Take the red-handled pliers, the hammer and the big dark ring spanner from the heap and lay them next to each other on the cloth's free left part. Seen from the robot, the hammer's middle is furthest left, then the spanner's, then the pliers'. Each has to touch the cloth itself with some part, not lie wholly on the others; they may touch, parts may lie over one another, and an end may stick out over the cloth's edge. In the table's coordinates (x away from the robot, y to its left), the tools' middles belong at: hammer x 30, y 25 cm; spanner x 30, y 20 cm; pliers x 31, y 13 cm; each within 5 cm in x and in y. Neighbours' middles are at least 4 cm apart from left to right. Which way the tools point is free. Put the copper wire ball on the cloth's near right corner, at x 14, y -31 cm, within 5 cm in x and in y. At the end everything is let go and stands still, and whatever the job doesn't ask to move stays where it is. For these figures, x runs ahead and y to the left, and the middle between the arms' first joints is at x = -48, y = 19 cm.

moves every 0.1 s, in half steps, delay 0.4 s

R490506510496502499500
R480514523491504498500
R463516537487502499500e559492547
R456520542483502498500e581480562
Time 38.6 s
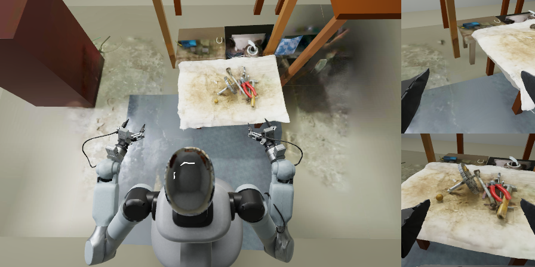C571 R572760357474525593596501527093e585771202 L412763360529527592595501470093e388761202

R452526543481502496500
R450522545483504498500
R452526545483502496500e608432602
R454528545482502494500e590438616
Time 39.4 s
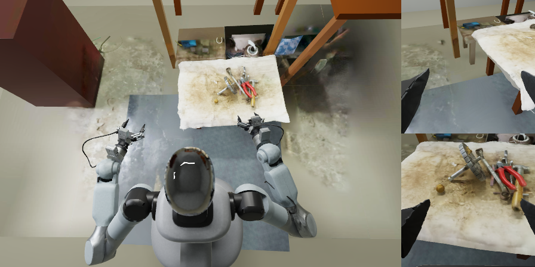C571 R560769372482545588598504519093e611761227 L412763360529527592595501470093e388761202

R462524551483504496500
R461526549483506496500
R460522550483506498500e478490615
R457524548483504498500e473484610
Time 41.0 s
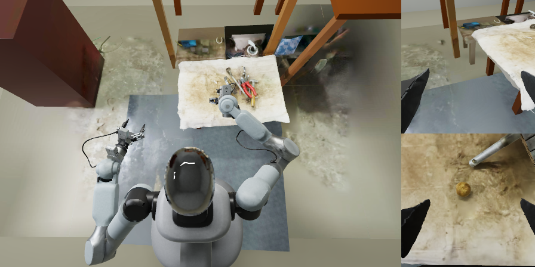C571 R529790406498583556600502502093e598748307 L412763360529527592595501470093e388761202

R493504516498502498500
R494506511496502499500
R490506508e492464522
R494504510498500498500e498454521
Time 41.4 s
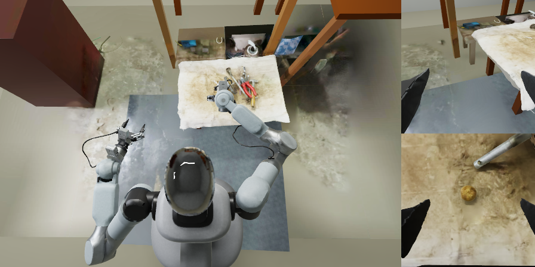C571 R526793410499586551600501500093e595743313 L412763360529527592595501470093e388761202

R500502508497502497500
R500504508
R495502505e496476511
Re501476506
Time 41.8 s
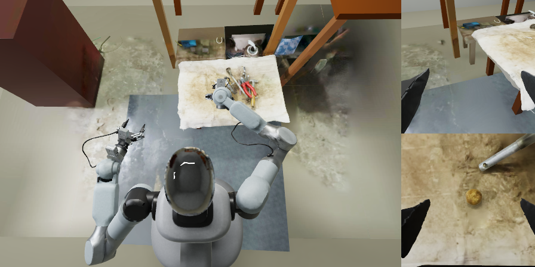C571 R524794412499587549600501499093e594738317 L412763360529527592595501470093e388761202

R505496503
R504500501
hold
hold
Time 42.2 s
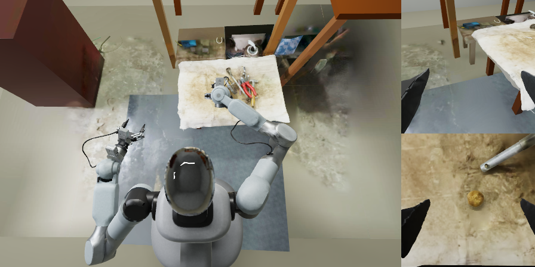C571 R523794413500588548600501498093e593734319 L412763360529527592595501470093e388761202

R502516502500500500486
R503532503500500500486
R502556502498500498470e498494502
R500562502498500498477e497490505
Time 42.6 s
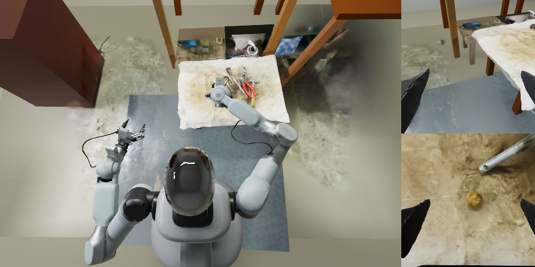C571 R523794413501588548600500498093e593732319 L412763360529527592595501470093e388761202

R503542503500500498484
R500530502500500500487
R497530503500500500491
R498524498498498500494e497484507
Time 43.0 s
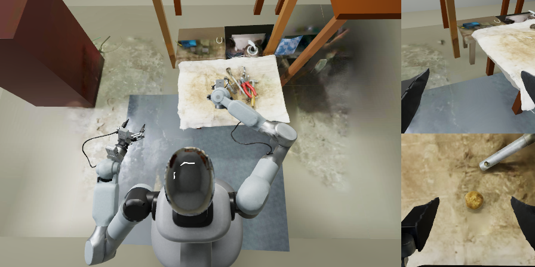C571 R524801414501588548600500498070e593733319 L412763360529527592595501470093e388761202

R496522499e500478508
R503516505
R505520503
R498518500
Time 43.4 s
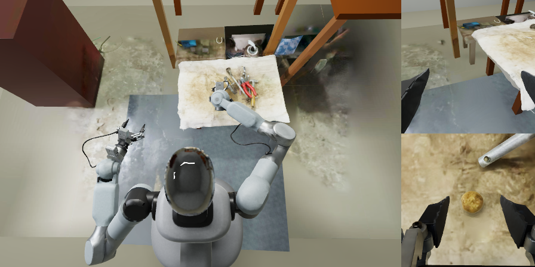C571 R524808414501588548600500498054e592733320 L412763360529527592595501470093e388761202

R496518499
R496518499e495486507
R496514499e496480509
R498508502
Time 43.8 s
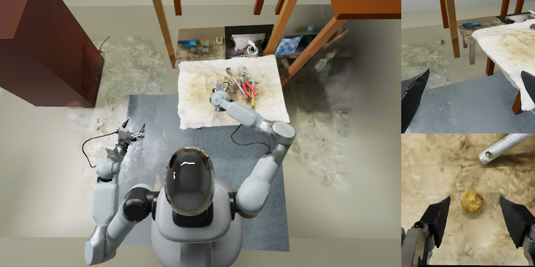C571 R525811415501588548600500499053e592731321 L412763360529527592595501470093e388761202

R497508503
R496506501
R496504499
R496502499
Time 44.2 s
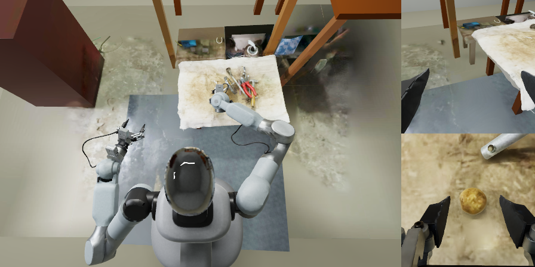C571 R524814415501588547600500499053e592730321 L412763360529527592595501470093e388761202

R496502499
hold
hold
hold
R500500500500500500460
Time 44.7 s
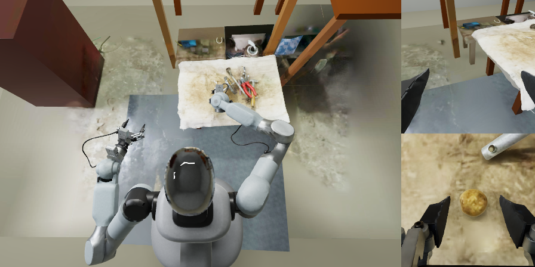C571 R524815415501588548600500499053e591729321 L412763360529527592595501470093e388761202

R500500500500500500460
R500500500500500500460
R500500500500500500475
R500500500500500500478
R500500500500500500478
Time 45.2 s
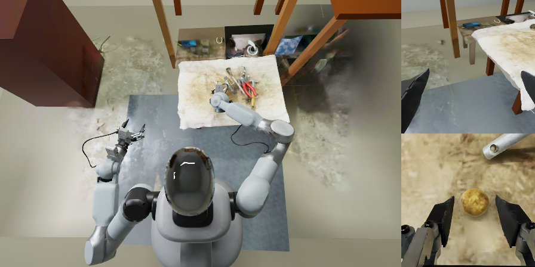C571 R524815415500588548600500499035e591729322 L412763360529527592595501470093e388761202

R500500500500500500478
R502488498
R505476495
R507458494
R509448496
R507450496
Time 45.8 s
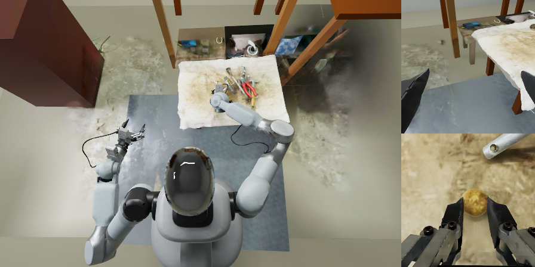C571 R524815415501588547600500499023e591729321 L412763360529527592595501470093e388761202

R507456496e514466497
R503474497e508474500
R504488501
hold
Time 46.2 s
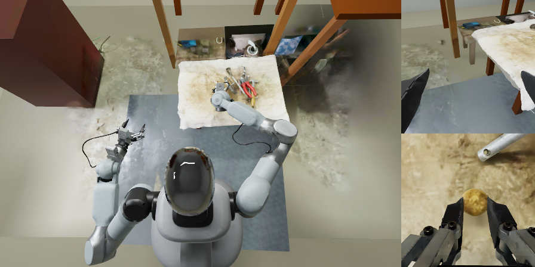C571 R525808413501588547600500499023e593726321 L412763360529527592595501470093e388761202

hold
hold
hold
hold
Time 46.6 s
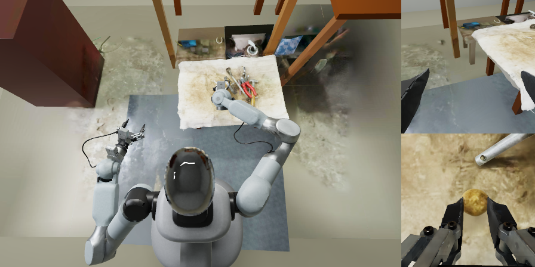C571 R526804413500588547600500499023e595723320 L412763360529527592595501470093e388761202

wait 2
R514490499
R528484498
R551482497
R560484495
R569486495
R566488494e538474467
R564492494e536474468
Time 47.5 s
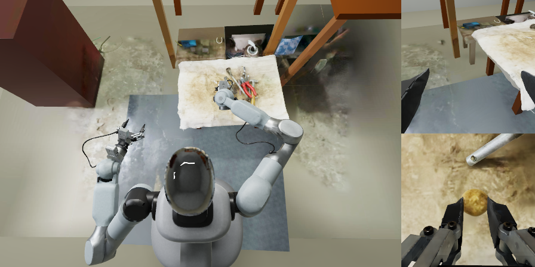C571 R530803412501588547600500499023e598721318 L412763360529527592595501470093e388761202

R568496494
R570500493
R570500493
R568500494
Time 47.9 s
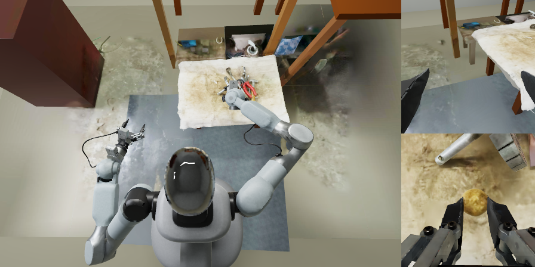C571 R543800411500588548600500499023e606718312 L412763360529527592595501470093e388761202

R568500494e526478468
R568500494e524474468
R572498495
R574500494
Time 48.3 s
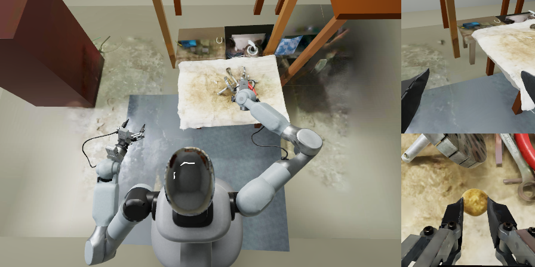C571 R557800410500588548600500499023e612716305 L412763360529527592595501470093e388761202

R572500495
R572500495
R572500495e516478472
R572500495e515476474
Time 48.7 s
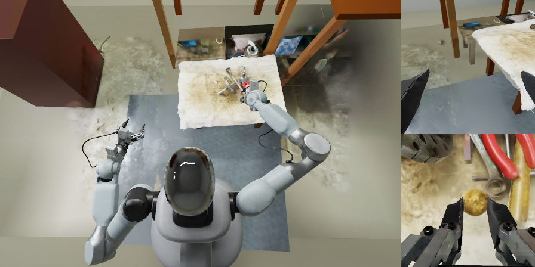C571 R570800408500588548600500500023e617713298 L412763360529527592595501470093e388761202

R577498496
R574500494
R574502494
R574504494
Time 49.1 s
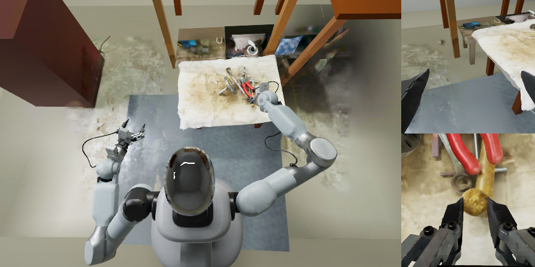C571 R583800407500588547600501500023e621711292 L412763360529527592595501470093e388761202

R574506494
R574510494
R574514494
R572522495
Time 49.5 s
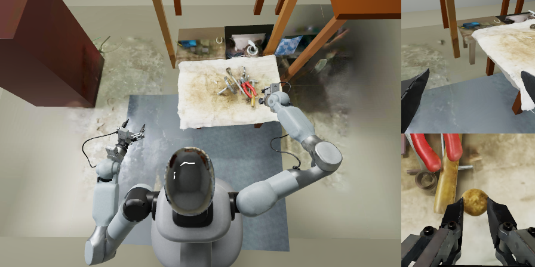C571 R596800406500588548600501500023e623708287 L412763360529527592595501470093e388761202

R564526494
R542522495
R526522496e497488507
R516526499e494486511
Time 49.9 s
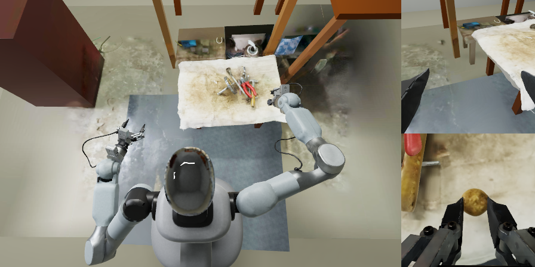C571 R610802405500588548600500500023e624707284 L412763360529527592595501470093e388761202

R514530499
R508526500
R502522502
R502518500
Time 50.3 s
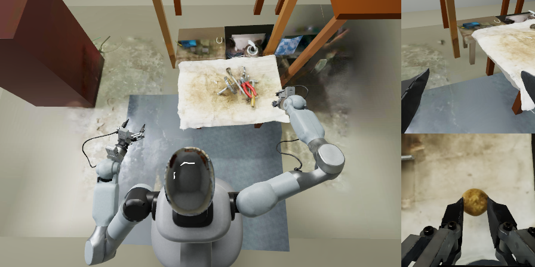C571 R617807404500588548600501499023e624707284 L412763360529527592595501470093e388761202

R500516502e493486514
R500518502e491482516
R502512502
R502508502
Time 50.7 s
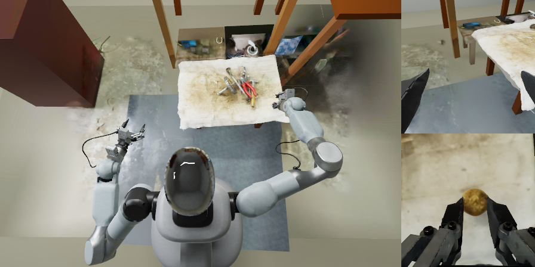C571 R619811404500588548600500499023e623706286 L412763360529527592595501470093e388761202

R500508502
R498506502502500500526
R498504500500500500526e495490507
R500502500500500500523e495490507
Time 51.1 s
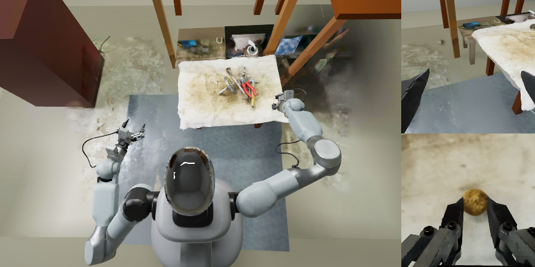C571 R619814404500588547600500499023e622705288 L412763360529527592595501470093e388761202

R500500502500500498509
hold
hold
hold
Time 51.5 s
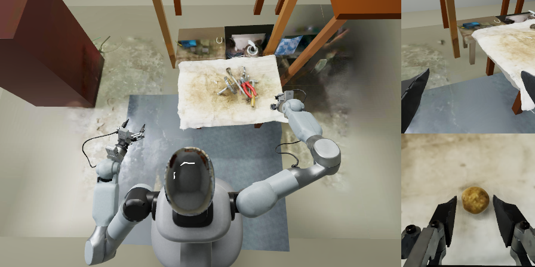C571 R619815404500588548600500499043e622704289 L412763360529527592595501470093e388761202

hold
hold
hold
hold
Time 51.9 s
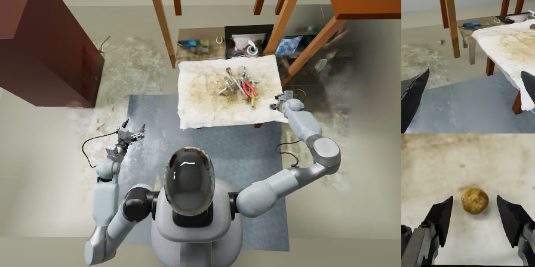C571 R619815404501588548600500498047e622704289 L412763360529527592595501470093e388761202

hold
R500482498
R499466496
R493446504502496502512
R485438507502494500512
R468440523504488499538
R456450532506480499532e487466517
R448460536504480499523e480464531
R453466537503482495508
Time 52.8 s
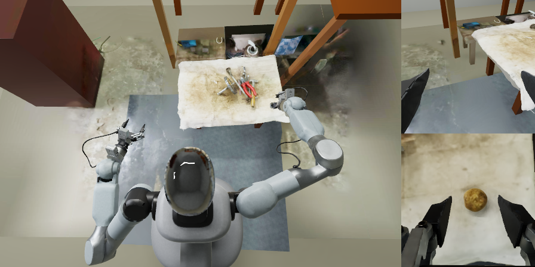C571 R618808404501588547600499500053e622701288 L412763360529527592595501470093e388761202

R451472537503484495500
R447476538502486498500
R445476538502486500500
R445476540504486499500e466472540
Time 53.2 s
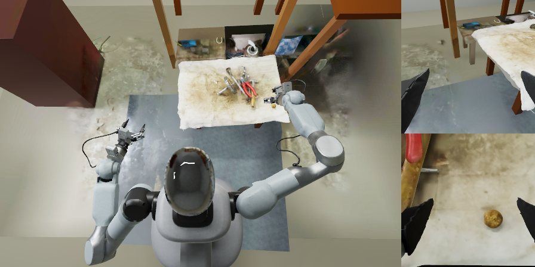C571 R609799410495587550599498512087e620696290 L412763360529527592595501470093e388761202

R447482538502488498500e462470543
R454484534501490496500
R470488523502494498500
R477494517502494500500
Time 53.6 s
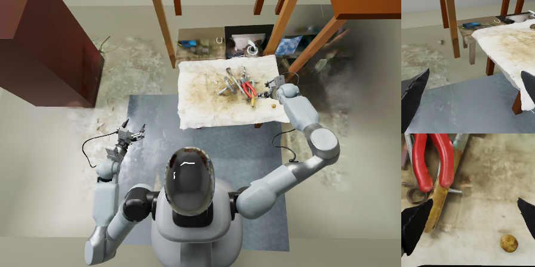C571 R598794417491586550597497522088e616693297 L412763360529527592595501470093e388761202

R475494518502492500500e474478522
R482494512e474474520
R490494510
R490496510500496500500
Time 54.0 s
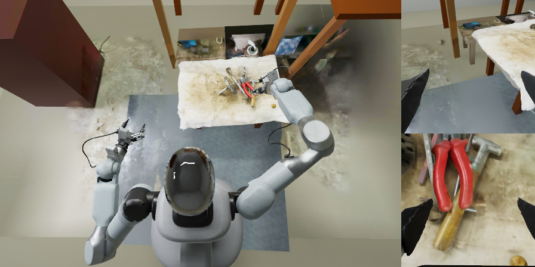C571 R590792423490586551596495528088e610689303 L412763360529527592595501470093e388761202

R484496512
R488496509500496500500e479484515
R488496509e477480515
R492494510502496498500
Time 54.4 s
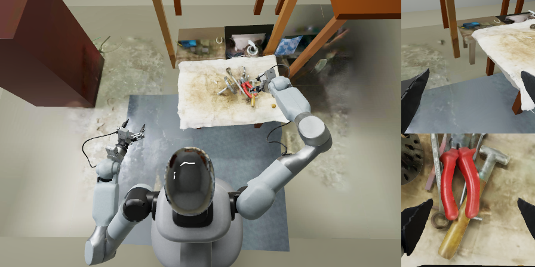C571 R586791425488585551595495532088e606686307 L412763360529527592595501470093e388761202

R495496507
R493498506
R493498506e482486510
R495498503e484486510
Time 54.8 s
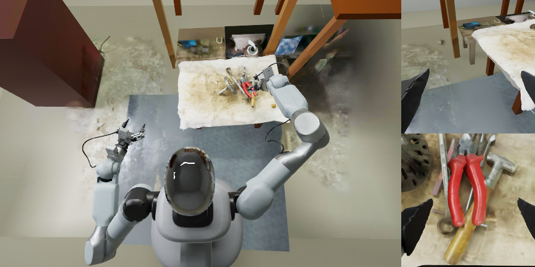C571 R583790427486585550594495534088e602684309 L412763360529527592595501470093e388761202

hold
hold
hold
hold
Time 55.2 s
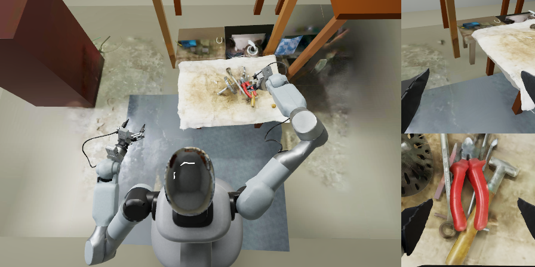C571 R582790428486585551593495535088e601683311 L412763360529527592595501470093e388761202

R498516502500498500500
R497534503
R497558503
R497562503
R497544503
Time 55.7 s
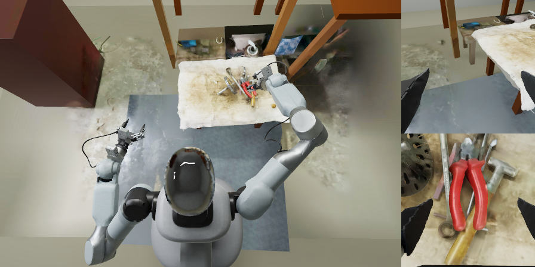C571 R582790428486585551593494535088e600682311 L412763360529527592595501470093e388761202

R498532502
R497528507
R497522503
R498518502
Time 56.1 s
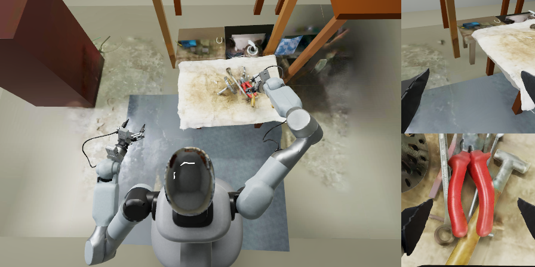C571 R581800429486585550593494536088e598687314 L412763360529527592595501470093e388761202

R497518505
R498522502
R498518502
R498514502
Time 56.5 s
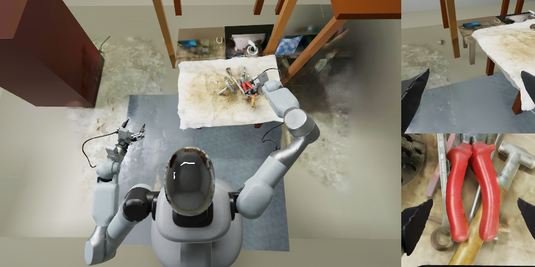C571 R581805429486585550593494536088e597690316 L412763360529527592595501470093e388761202

R497514503
R497512503
R497510503
R497510503
